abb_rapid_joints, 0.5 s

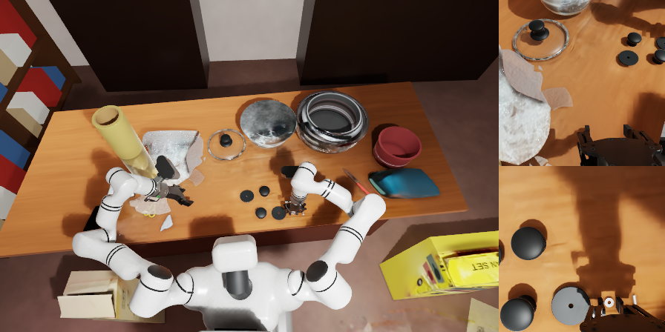R joints 57 69 -114 -97 -95 -102 239, 312 -210 13, 0 0 -100, 0 -100 0, 24. L joints -39 -65 79 97 90 105 -164, 359 221 102, 24 -35 -90, -82 -58 0, 61. Camera -109 -41 1102, 51 1 -86, -3 -100 -2
T_ROB_R: MoveAbsJ [56.6,69.1,-114.4,-97.2,-95.4,-102.3,239.2], vmax, fine, tool0;
T_ROB_R: g_MoveTo 23.6;
T_ROB_L: MoveAbsJ [-39.5,-65.0,79.2,96.7,90.0,104.6,-163.8], vmax, fine, tool0;
T_ROB_L: g_MoveTo 61.3;

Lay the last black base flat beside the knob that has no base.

T_ROB_R: MoveAbsJ [67.4,70.9,-113.5,-90.8,-91.7,-106.9,242.6], vmax, fine, tool0;
T_ROB_R: g_MoveTo 27.5;
T_ROB_L: g_MoveTo 61.7;
